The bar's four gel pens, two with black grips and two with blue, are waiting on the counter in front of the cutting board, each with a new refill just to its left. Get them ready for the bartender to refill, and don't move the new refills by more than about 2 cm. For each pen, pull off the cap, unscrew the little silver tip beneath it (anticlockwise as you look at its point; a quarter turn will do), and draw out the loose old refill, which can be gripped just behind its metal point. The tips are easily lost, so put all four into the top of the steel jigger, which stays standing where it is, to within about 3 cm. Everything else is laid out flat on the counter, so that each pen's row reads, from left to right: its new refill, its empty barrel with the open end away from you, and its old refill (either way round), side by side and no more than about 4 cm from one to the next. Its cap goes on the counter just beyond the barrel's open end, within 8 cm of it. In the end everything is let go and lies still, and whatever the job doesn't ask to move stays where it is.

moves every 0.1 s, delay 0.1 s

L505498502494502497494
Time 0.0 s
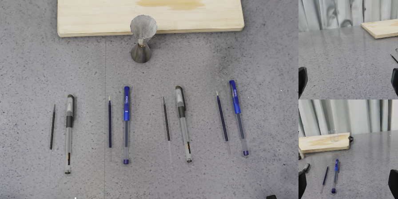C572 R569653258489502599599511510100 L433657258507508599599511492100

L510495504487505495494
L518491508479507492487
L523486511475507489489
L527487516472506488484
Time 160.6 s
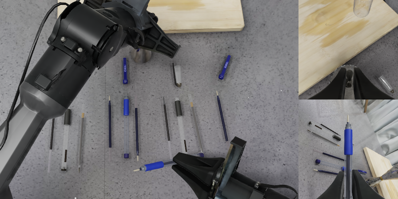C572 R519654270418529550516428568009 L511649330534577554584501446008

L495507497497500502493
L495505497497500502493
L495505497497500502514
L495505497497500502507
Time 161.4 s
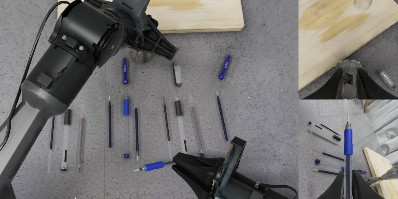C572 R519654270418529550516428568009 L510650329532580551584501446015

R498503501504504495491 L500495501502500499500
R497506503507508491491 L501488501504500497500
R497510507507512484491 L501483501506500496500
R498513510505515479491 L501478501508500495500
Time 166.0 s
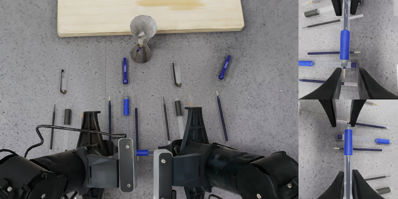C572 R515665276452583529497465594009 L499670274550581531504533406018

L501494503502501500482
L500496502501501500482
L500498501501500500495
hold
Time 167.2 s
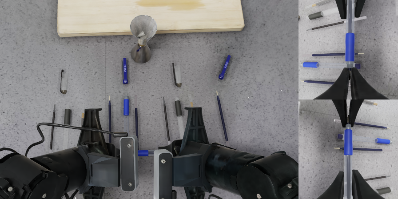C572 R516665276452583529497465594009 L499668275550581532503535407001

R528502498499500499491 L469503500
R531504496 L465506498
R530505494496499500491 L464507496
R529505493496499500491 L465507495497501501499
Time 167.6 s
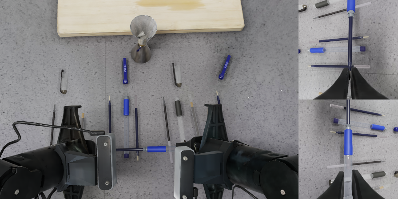C572 R524664277453583531498464593009 L490667277550579534504538408001

R522505495495506502491 L476507494497501501499
R516506498494513503491 L488508494496502501499
R514506503492521505491 L496508493496501501499
R516506508492527506491 L498508492496501500499
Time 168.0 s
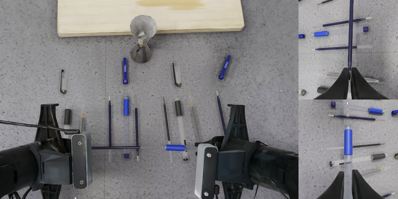C572 R531664277454583532507467594009 L483667277550579535503539408001

R519506512493531506491 L498508493496501500499
R520506513493532506491 L498509493496501500499
R521506513493532506491 L499507494496501500499
R521505513493532506491 L499505496497500500499
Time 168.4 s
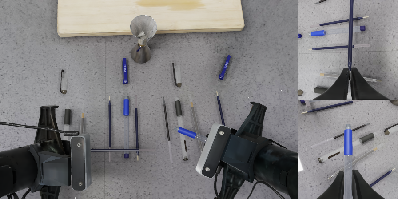C572 R536665281461583540539475589009 L483668276550580534503538407001

R521505513494532506491 L500503497
R521504514494533506491 L500503499
R521504515495532505491 L500502499
R520503516495532505491
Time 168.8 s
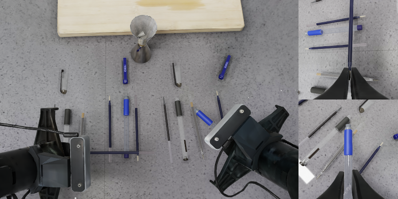C572 R542666285472584546570486570009 L483668275550580533503536407001

R519502517496531505491
R518503517496531505491
R516504514495530504491
R514505512494530504491
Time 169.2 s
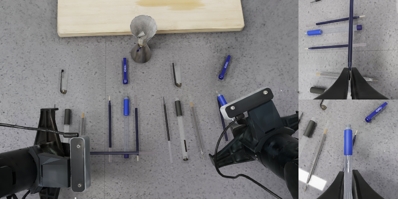C572 R549666290485586549594496535009 L483668275550580532503536407001

R513514510495522503491
R513522510497514501491
R509527508498506499491
R507529506
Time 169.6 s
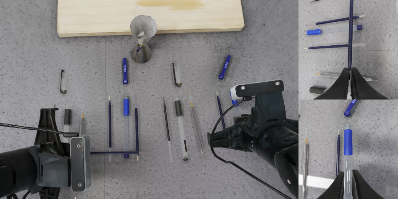C572 R551669292491588547599502515009 L483669275550580532503536407001

R505525504
R504520503501499498491
R504512503
R504508503
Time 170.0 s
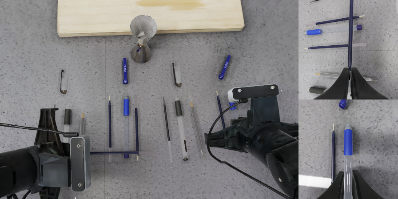C572 R551676292492588546599503513009 L483669275550580532503536407001

R504506502
R504505502
R505505501
R504505502
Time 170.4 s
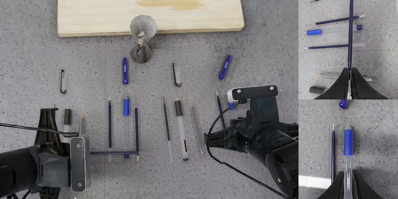C572 R551677292492588547599503513009 L483669275550580532503536407001

R504504501
R503502501
hold
hold
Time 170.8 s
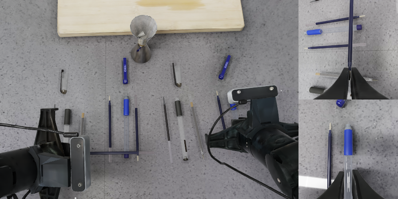C572 R552677293493588547599501514009 L483669275550580532503536407001

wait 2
R500500500500500500514
R500500500500500500509 L500500501
R500498500500500500505 L512499501497494497499
R500497500 L524497502495487494499
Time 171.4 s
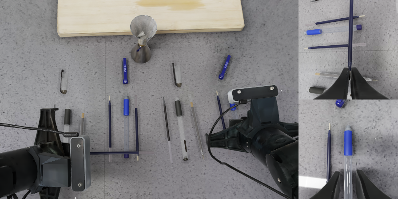C572 R552677293493588547599501514018 L483669275550580532504535406001

R500491500 L537494505493479491499
R500484500 L544489510493475488499
R500475500 L548486512493473486499
R500467500 L549484513493472485499
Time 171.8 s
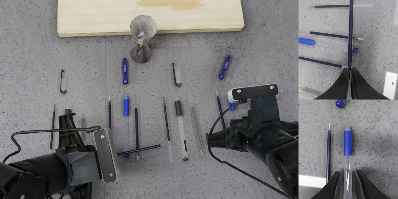C572 R552676293493588547599500514018 L495670274549581532526521406001

R516464493502505501500 L550482513493473485499
R532466486503509501500 L550480513494473484499
R551474479505513501500 L551478512495474484499
R562484474505515500500 L552476512495474483499
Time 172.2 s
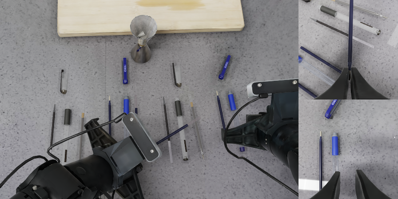C572 R562665291498586551600499506018 L512670276546581537561502420001

R567492470505516500506 L553474512496474482499
R567493470506517501505 L553473511495474482499
R566491472507517501505 L552473509495475483499
R566490475508516501500 L552471509495475483499
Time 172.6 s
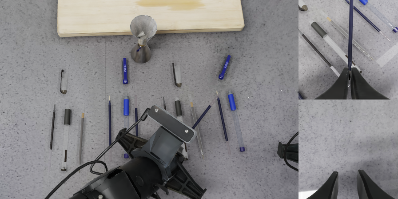C572 R583663282508584554599498488023 L526669278545579542580485442001

R558490479508514500500 L551470509495475483499
R550491483508511500500 L550468509495475482499
R528494492506507501500 L549466509495475482499
R511496499504503501500 L548463509495475482499
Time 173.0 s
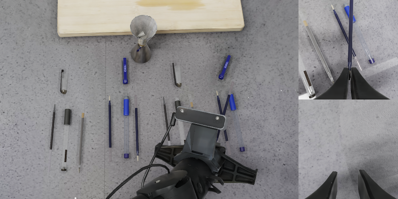C572 R603661274518580557596498473025 L543668280541579546591468474001

R500497503503501502500 L544466509495475483499
R498497503503501502500 L539468509496475483499
R498497504503501503500 L529481509499482486499
R497497504503501503500 L523490509503489489499
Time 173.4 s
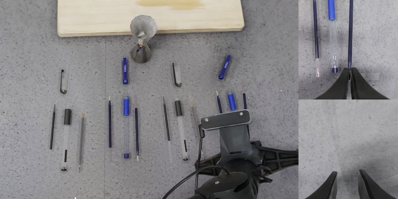C572 R605661273519579558596498472025 L558670281537580547588454508001

R498498504502501502500 L513496509507496493499
R499498502 L508496509509500494499
R499499502 L506490509510502494499
R499499501 L503492507509503495499
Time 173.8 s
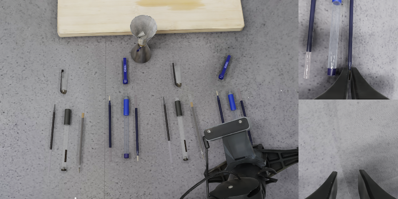C572 R605660274518579559596499471025 L561678282536579549585451517001

L500491506508503498499
L498490505507503499499
L497490505506502501499
L497491504506502501499
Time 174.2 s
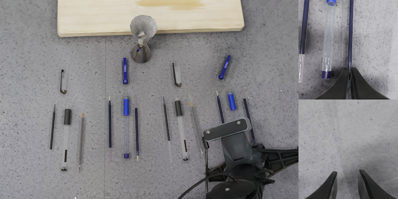C572 R605660274518579559596500471025 L562678282540576551583446516001

L497490504506503502499
L497490504506503502499
L497490505506503502499
L497491505506503502499
L498490505506503502514
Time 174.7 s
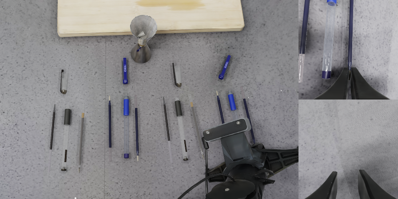C572 R604660274518579559596500471025 L562678282540576551583446516001

L499490505506503502513
L498485505506502502508
L496481505506502503500
L495467505506502503500
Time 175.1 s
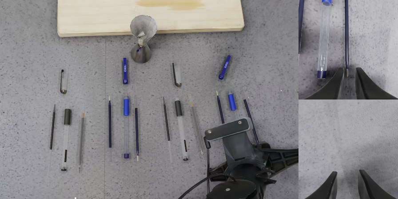C572 R605660274518579559596500471025 L563677282541576551582445515012

L495454505506502503500
L496447505506502502500
L498439507507502499500
L497430508509502496500
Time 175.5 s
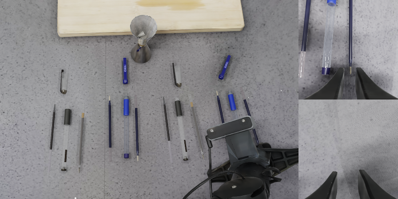C572 R605660274518579559596500471025 L562676282536580548585451518012

L492425509509502496500
L483435509510503498500
L476442510512504499500
L460452510513505501505
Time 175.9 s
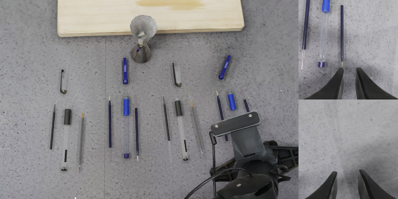C572 R605660274518579559596500471025 L559666280534581547587453516012

L447461510514506504505
L436465510515507505505
L431466510516509506500
L429468509516510507505
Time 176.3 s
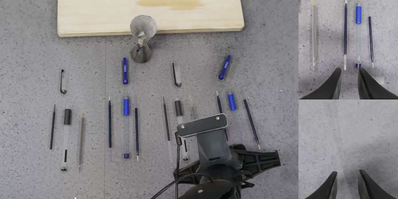C572 R605660274518579559596500471025 L542666279529583548591461512019

L429472508515510507500
L429475507515510508505
L429478507515510509500
L429480507514511510505
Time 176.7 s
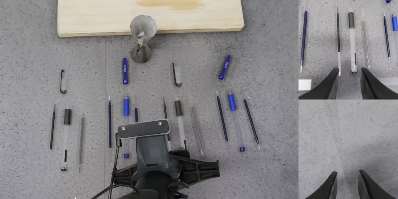C572 R605660274518579559596500471025 L518664277524583551595470503025

L429483507514511511500
L429486505513511511505
L429488504512510511500
L429489504511510511505
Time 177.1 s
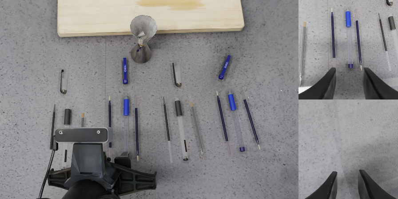C572 R605660274518579559596500471025 L494663275520582554598480494031

L430490503511510512500
L430492501510510512505
L430493501510510511500
L438493502509510510500
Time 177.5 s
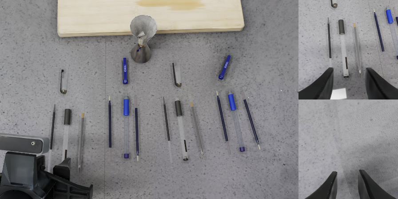C572 R605660274518579559596500471025 L470662273516581557599490487036

L445493502509510510500
L467494504508508508500
L485494506507506506500
L496494509506504503500
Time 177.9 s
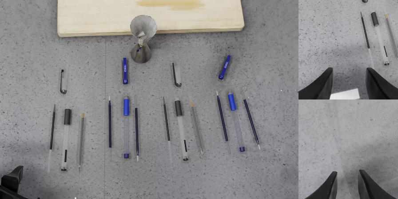C572 R605660274518579559596500471025 L454661270514580558598497480037

L499494510505503503500
L499494510505503503500
L499494510506502503500
L499495509505502502500
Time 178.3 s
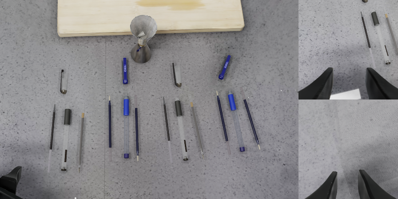C572 R605660274518579559596500471025 L454661270514580559598498479037

L499496506503501502500
L500499503
hold
hold
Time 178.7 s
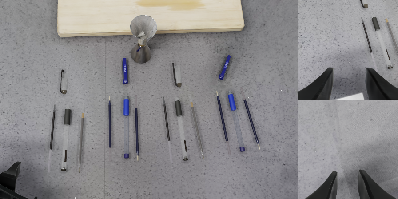C572 R605660274518579559596500471025 L453660272514578561597501477037

hold
hold
hold
hold
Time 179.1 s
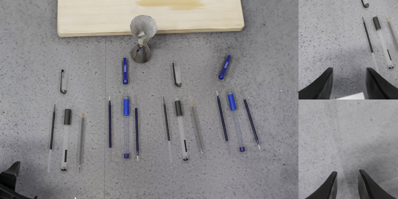C572 R605660274518579559596500471025 L453660272513578561597501478037

hold
hold
hold
hold
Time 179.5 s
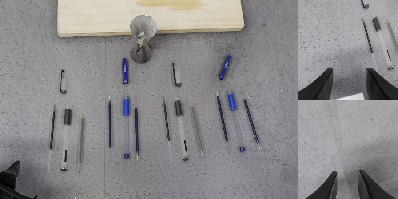C572 R605660274518579559596500471025 L453660272513578561598501478037

hold
hold
hold
hold
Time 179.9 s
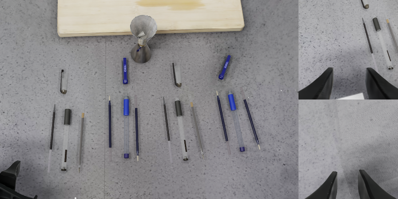C572 R605660274518579559596500471025 L453660272513578561598501478037

hold
hold
hold
hold
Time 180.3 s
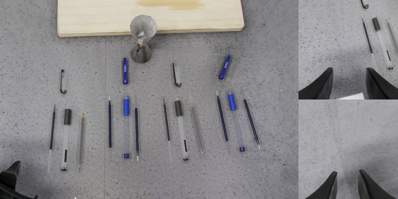C572 R605660274518579559596500471025 L453660272513578561597501478037

done
